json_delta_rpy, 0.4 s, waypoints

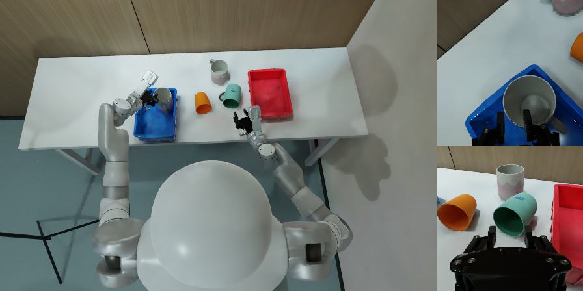R 551 -120 110, 89 30 -35, 32 -95 -1, 37. L 632 255 156, 70 -27 -66, -53 -81 -24, 23. Camera -7 -14 1184, 36 -1 -93, -2 -100 0

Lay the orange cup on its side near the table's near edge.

{"right": {"position": {"x": 25.0, "y": 91.8, "z": -41.2}, "rotation": {"roll": 0.5, "pitch": -0.4, "yaw": 0.0}, "grip": 0.54}, "left": {"position": {"x": -59.8, "y": -12.6, "z": 5.2}, "rotation": {"roll": 11.7, "pitch": -21.4, "yaw": -5.9}, "grip": 0.53}}
